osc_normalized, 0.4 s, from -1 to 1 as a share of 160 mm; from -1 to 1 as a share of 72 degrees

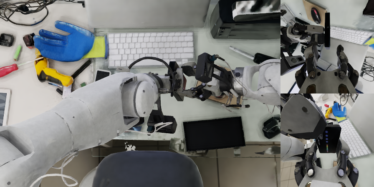R 391 -120 168, 10 91 -40, 96 -20 -21, 65. L 388 -82 215, 34 -42 -84, 12 90 -41, 59. Camera 179 -5 1166, 17 0 -98, 0 -100 0

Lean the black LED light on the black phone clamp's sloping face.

[0.000, 0.000, 0.000, 0.000, 0.000, 0.000, 0.59, 0.010, -0.012, -0.018, 0.002, 0.000, -0.003, 0.38]
